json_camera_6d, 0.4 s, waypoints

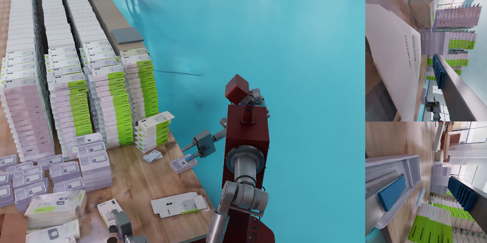R 18 181 1977, -86 47 -18, -26 -72 -64, 73. L -301 422 1623, -47 -34 82, -9 -90 -42, 29. Base. Head 0 54. Camera 1339, 0 -83 -56
{"right": {"position": [0.018, 0.181, 1.977], "rotation": [0.434, 0.509, -0.744, -0.256, -0.722, -0.643], "gripper": 0.073}, "left": {"position": [-0.301, 0.422, 1.623], "rotation": [-0.879, 0.269, -0.393, -0.086, -0.902, -0.424], "gripper": 0.029}, "base": [0.000, 0.000, 0.000], "head": [0.000, 0.947]}

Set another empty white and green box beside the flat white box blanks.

{"right": {"position": [0.023, 0.179, 1.976], "rotation": [0.437, 0.510, -0.741, -0.273, -0.709, -0.650], "gripper": 0.074}, "left": {"position": [-0.302, 0.424, 1.625], "rotation": [-0.880, 0.269, -0.392, -0.098, -0.910, -0.403], "gripper": 0.002}, "base": [0.000, 0.000, 0.000], "head": [0.000, 0.946]}
